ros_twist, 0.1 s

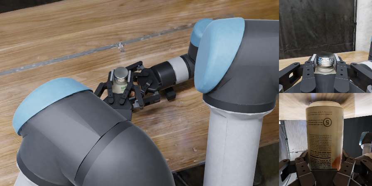R 528 -55 98, -12 99 1, -99 -12 1, 63. L 523 -55 179, 92 -38 1, -38 -92 2, 35. Camera 58 38 916, 48 -15 -87, -30 -96 0

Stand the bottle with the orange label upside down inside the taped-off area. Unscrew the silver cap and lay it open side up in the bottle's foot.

right_twist: {linear: {x: 0.000, y: 0.000, z: 0.000}, angular: {x: 0.00, y: 0.00, z: 0.00}}
right_gripper: {position: 0.023}
left_twist: {linear: {x: 0.000, y: 0.002, z: 0.041}, angular: {x: 0.00, y: 0.00, z: 0.00}}
left_gripper: {position: 0.000}
